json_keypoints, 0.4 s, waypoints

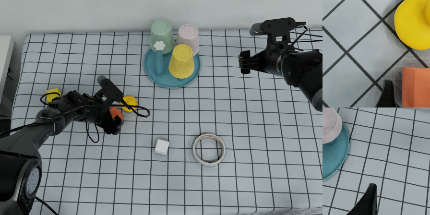R 457 -249 183, 64 6 -77, 9 -100 -1, 82. L 383 146 29, 26 -33 -91, -78 -63 1, 60. Camera 34 29 845, 41 -3 -91, -7 -100 0
{"right": {"points": [379.7, -256.6, 274.8, 451.9, -198.1, 183.2, 461.2, -300.1, 182.6]}, "left": {"points": [352.7, 185.6, 137.7, 352.4, 120.7, 29.1, 414.4, 170.9, 28.3]}}

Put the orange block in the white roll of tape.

{"right": {"points": [379.3, -256.5, 274.9, 451.4, -197.6, 183.4, 461.0, -299.9, 182.8]}, "left": {"points": [353.2, 181.8, 136.8, 354.7, 117.5, 28.0, 417.0, 167.0, 28.6]}}
